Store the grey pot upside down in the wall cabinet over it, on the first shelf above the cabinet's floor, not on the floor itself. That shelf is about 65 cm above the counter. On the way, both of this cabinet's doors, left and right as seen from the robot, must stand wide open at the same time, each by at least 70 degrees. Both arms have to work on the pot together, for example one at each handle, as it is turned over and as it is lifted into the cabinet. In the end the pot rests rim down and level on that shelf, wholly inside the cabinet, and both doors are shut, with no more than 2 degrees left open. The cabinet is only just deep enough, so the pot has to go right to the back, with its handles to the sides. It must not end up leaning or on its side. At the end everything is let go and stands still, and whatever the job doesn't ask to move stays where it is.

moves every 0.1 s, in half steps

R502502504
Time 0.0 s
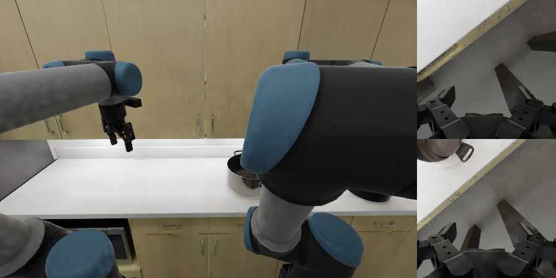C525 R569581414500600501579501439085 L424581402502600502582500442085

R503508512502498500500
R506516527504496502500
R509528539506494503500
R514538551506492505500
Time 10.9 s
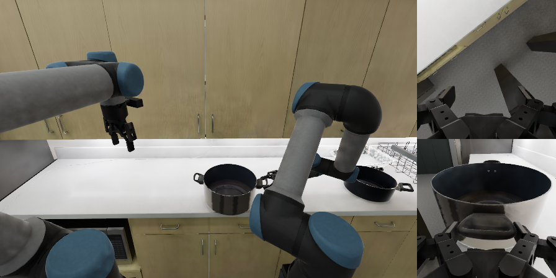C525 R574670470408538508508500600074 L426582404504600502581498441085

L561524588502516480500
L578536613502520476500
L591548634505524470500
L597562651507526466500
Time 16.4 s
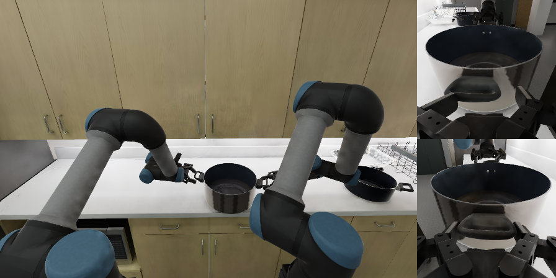C525 R574670470408538513514500599075 L486670483592537489487501401084

L506504495498502500460
L506504495498502502460
L504500498498502502460
L508502497498502500460
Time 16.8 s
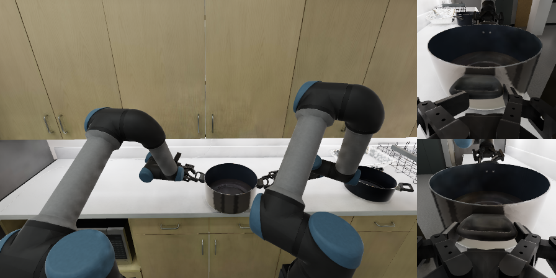C525 R575670470408538513514499599075 L484669483592537489487501401045

R500500500 L500500500500500500460
L500500500500500500460
L506502499502500500472
R496502496 L506502501500500500487
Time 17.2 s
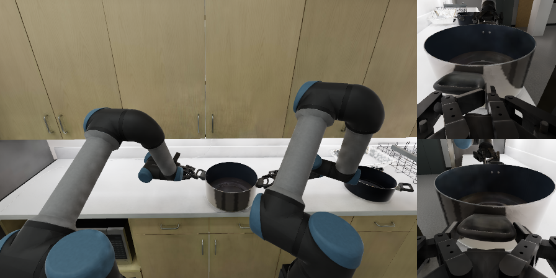C525 R575670471408538514514499599075 L484669483592537489488501401001

R498504496 L508502499
R498502496 L504500498
R498502498
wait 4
L492496501
L482492502
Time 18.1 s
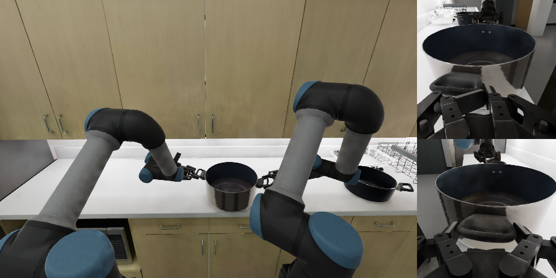C525 R575670471408538513514499599075 L484670483592537489487500401000

R500502498500502500514 L474488504500500500540
R500502500500502500510 L469484505500500500540
R500500500500502500510 L475486506502500500540
R500498502500500500506 L483488513502502500540
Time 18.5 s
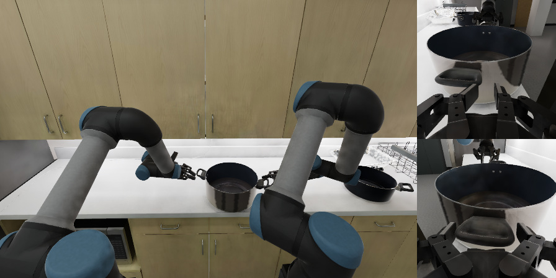C525 R574670470408538513514500599085 L480668484592537488487500401032

L492490521502504500540
L494488528500506500540
L496490526500506500535
L494494522500506500523
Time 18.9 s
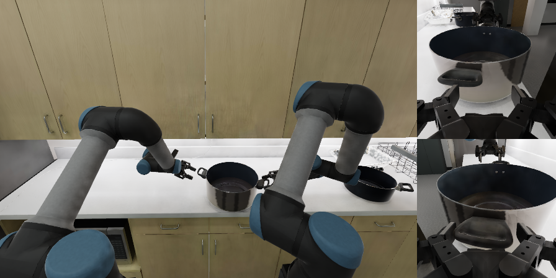C525 R574670470408538513514500599085 L480667487591538485483500401080

L494498520502504500511
L495498516
L497500514500502500500
L497502514
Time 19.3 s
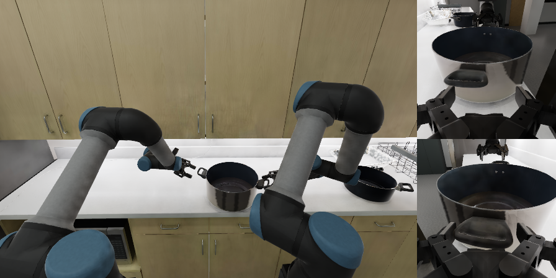C525 R574670470408538513514500599085 L480666490591538483481500402085

L497502514500504500500
L497502512
L497502510500504500500
L497504510
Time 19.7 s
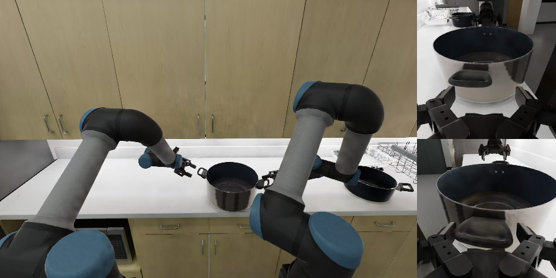C525 R574670470408538513514500599085 L480666492591538481479500402085

L497502510
L497502508500502500500
L497502508
L497504508
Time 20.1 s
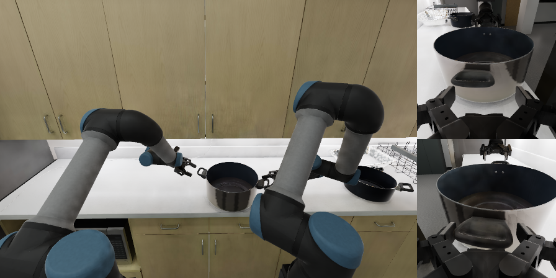C525 R574670470408538513514500599085 L480666493590538479478500403085

L499504508
L499504506500502500500
L497502506
L497502506
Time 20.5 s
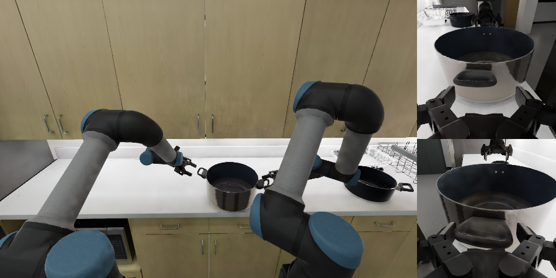C525 R574670470408538513514500599085 L480666494590538479477500403085

L499502506
L499504508500502500500
L499504508
L499504506
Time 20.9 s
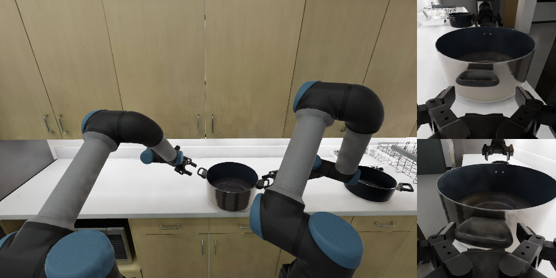C525 R574670470408538513514500599085 L480666495590538478476500403085

L500502504
hold
hold
hold
hold
